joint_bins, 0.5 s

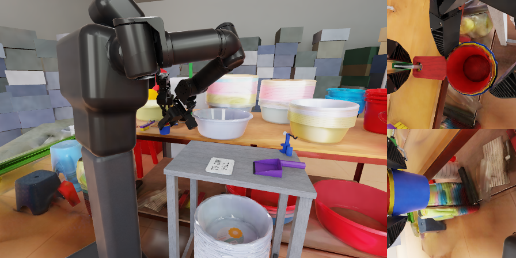R joints -104 -22 122 -111 100 -13 -8, 332 126 77, -8 70 -71, -99 -11 0, 67. L joints -97 53 -108 -131 -24 31 -86, 408 190 107, 23 21 -95, -65 76 1, 9. Camera -275 -706 360, 68 68 -28, 71 -71 0

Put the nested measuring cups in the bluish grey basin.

128 128 128 128 128 128 128 68 120 125 116 128 133 132 136 0
